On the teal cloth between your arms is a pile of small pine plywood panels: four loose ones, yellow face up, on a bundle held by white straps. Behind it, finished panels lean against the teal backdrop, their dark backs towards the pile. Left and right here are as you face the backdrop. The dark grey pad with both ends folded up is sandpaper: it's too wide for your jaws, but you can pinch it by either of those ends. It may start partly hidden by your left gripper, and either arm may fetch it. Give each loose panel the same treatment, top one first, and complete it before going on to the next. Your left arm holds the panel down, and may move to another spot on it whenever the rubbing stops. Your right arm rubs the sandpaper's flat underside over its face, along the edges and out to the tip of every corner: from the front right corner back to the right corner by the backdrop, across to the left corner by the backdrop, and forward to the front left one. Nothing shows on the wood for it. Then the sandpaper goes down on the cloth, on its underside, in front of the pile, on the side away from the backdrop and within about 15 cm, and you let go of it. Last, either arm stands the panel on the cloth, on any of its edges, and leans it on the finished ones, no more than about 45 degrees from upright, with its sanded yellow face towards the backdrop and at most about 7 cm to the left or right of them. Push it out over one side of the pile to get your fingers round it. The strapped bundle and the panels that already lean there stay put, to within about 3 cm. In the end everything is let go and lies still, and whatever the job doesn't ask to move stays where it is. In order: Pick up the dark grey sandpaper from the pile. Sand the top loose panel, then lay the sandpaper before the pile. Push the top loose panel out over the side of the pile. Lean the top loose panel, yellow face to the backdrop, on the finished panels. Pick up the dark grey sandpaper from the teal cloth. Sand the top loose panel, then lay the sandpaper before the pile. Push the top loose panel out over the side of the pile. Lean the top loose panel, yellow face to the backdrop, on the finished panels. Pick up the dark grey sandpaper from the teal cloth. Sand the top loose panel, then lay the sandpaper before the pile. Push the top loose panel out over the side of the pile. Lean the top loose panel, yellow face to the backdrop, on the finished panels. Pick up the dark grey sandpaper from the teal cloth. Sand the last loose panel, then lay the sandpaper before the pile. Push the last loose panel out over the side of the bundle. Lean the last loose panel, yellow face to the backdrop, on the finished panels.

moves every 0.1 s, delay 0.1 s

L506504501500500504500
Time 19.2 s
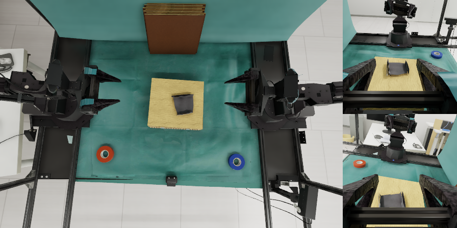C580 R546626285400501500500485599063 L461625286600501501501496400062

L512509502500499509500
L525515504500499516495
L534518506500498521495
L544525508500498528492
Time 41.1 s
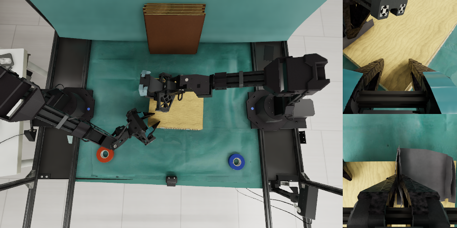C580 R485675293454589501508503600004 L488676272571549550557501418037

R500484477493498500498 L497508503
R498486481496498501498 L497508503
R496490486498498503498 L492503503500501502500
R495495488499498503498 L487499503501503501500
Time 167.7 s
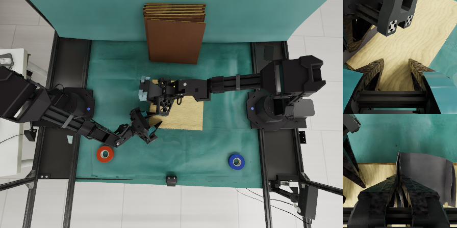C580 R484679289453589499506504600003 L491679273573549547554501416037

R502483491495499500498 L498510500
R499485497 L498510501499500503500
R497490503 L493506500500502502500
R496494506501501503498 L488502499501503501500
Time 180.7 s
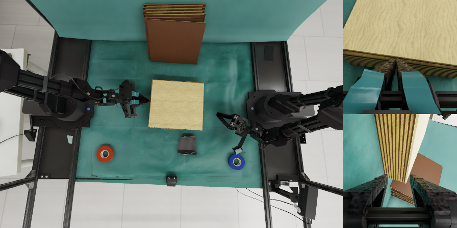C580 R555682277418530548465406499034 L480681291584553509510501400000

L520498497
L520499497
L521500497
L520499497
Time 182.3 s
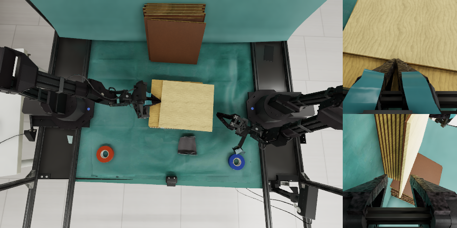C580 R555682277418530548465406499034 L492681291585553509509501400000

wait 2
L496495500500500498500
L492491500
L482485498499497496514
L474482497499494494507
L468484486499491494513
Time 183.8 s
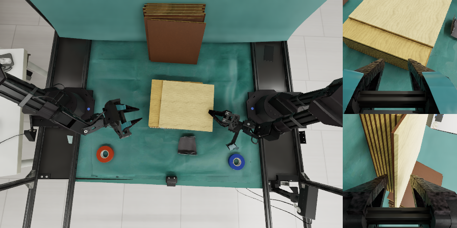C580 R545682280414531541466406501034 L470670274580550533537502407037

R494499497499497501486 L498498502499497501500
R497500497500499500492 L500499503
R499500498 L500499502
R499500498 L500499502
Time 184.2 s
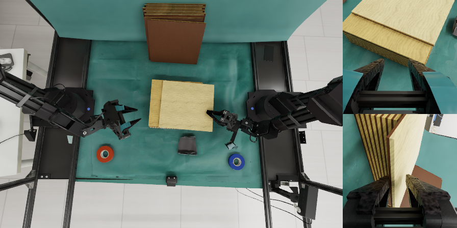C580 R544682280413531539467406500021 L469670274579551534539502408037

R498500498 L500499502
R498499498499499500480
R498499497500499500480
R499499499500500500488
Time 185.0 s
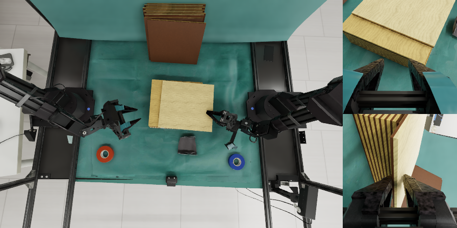C580 R543682279413531539467406501013 L469670274579551534539502408037

R500496500500499503490
R500492500501499507490
R501484500501500514490
R502479500503500518490
R503477499503499519492
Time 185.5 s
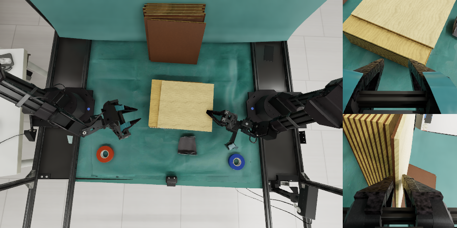C580 R542677279410518540481402501007 L469670274579551534539502408037

R503477500503499518494
R502481500502499515494
R502486500501499511494
R502492500501499506494
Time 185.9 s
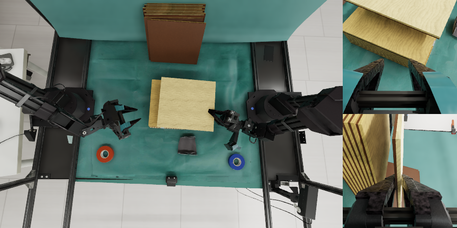C580 R543671279408501539498400498007 L469670274579551534539502408037

R503495500500499503494
R503497500
R503497500
R502496500
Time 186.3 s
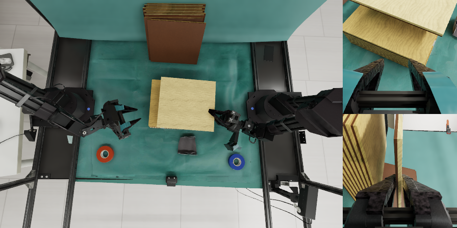C580 R543671279408500539499400498007 L470670275579551534539502408037

R502497500
R502497500
R501498500
R501498500
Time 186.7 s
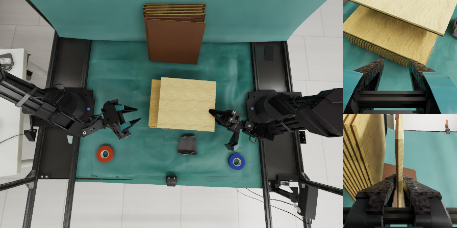C580 R543670279408499539500400498007 L470670275579551534539502408037

hold
hold
hold
hold
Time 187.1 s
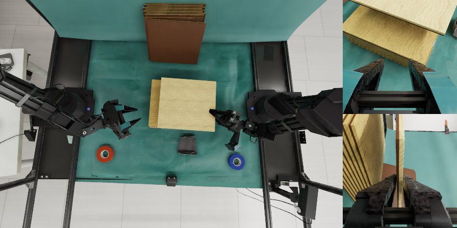C580 R543670279408499539500400498007 L470670275579551534539502408037

hold
R496497507497500501494
R492495513493500501494
R484491527486501500494
R479489538482501500494
R477488549475500500495
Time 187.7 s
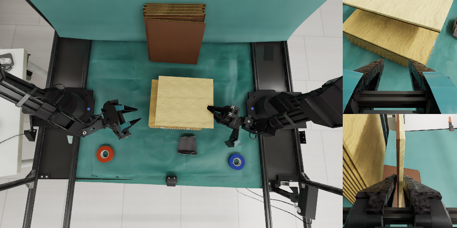C580 R539667285407503538502401513007 L470670275579551534539502408037

R476488556471500500494
R482495560469499500495
R487501560469498501494
R491504559470498502495
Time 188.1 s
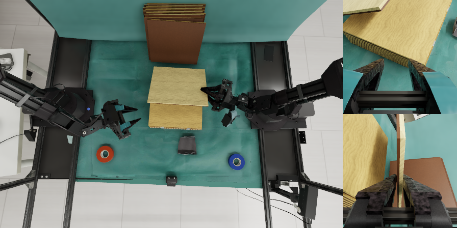C580 R533666306407518533503415553007 L470670275579551534539502408037

R495506558472498502495
R497499554472498501495
R497494550472498500495
R498489546472499500495
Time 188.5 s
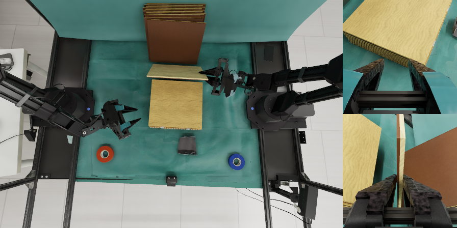C580 R533667323406527523505446584007 L470670275579551534539502408037

R499484545473499501495
R500485546474499502495
R501489547474500502495
R501495547473500502495
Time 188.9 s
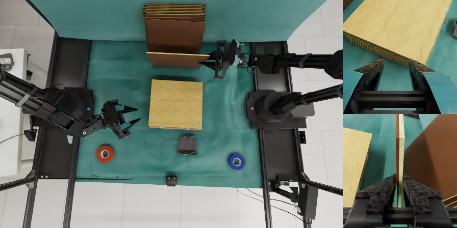C580 R533663336406531510505485599007 L470670275579551534539502408037

R501499546473500501495
R501501543476500502494
R501502540480500502495
R500506529489500502495
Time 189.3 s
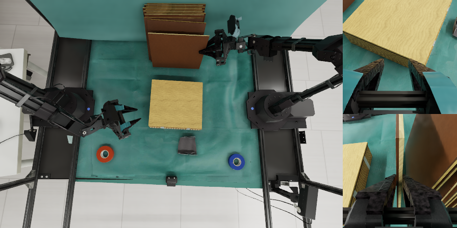C580 R533665347405532498505521598007 L469670275579551534539502408037

R500509521496501501495
R499506514
R500504511
R500504509
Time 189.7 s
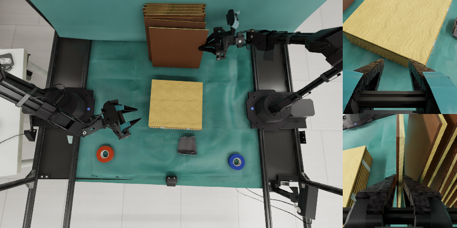C580 R533666350405530496504526596007 L469670275579551534539502408037

R500504509
R500504509
R500504509
R501504508
R501503507
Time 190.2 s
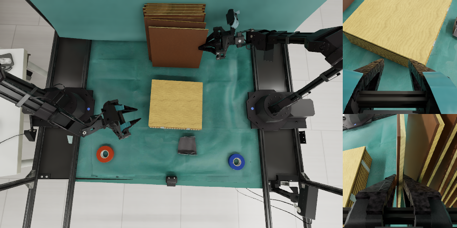C580 R533666351405530496504526596007 L469670275579551534539502408037

R501503507
R501503506
R501503505
R501503503
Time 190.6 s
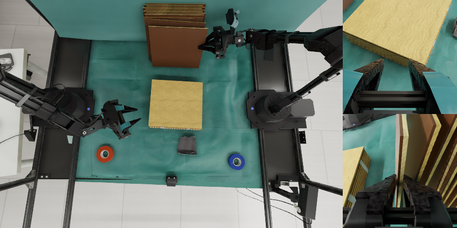C580 R533666352405530497505526597007 L469670275579551534539502408037

R501502502
R501502501
R501502501
R501502502
R501502501
R501502501
R501503501
R501502501
R501502501
R501502501
R501501500501500499514
R501499498501500500507
R501499498500500500505
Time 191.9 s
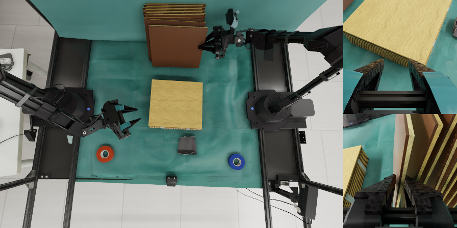C580 R533667353405531498505523597016 L469670275579551534539502408037

R501497498
R500497497
R500497497
R501497498
R510497501498504500500
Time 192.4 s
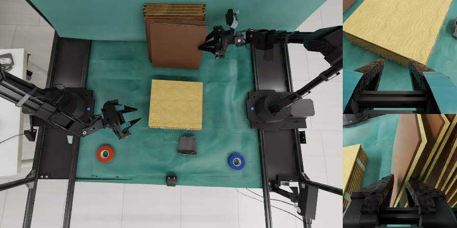C580 R533667352405531498505523597015 L469670275579551535539502408037

R519498504497507500500
R532499507497512499506
R540499507497515498506
R537491488500515497509
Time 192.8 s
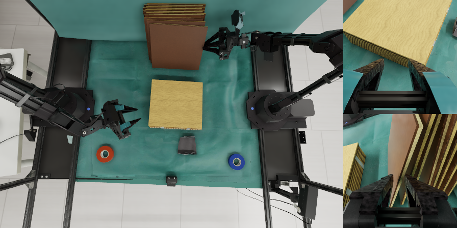C580 R542667353406533507516526595020 L469670275579551535539502408037

R532485469503515496506
R518477448507510497505
R507474435510506498500
R500476428510501500500
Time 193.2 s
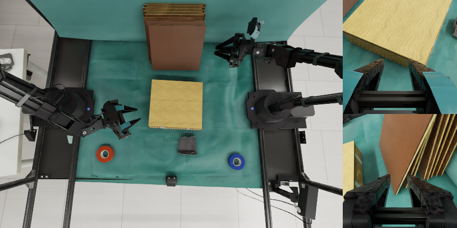C580 R551659339409535524531517594027 L469670275579551535539502408037

R498479427509498502500
R497487427504493502500
R495492425501489502500
R492501426497485498500
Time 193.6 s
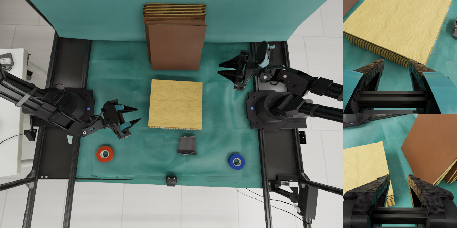C580 R550652312407529520524508597027 L469670275579551535539502408037

R490509424494482495500
R488517426493481488505
R487522426494481483505
R484523428497483480500
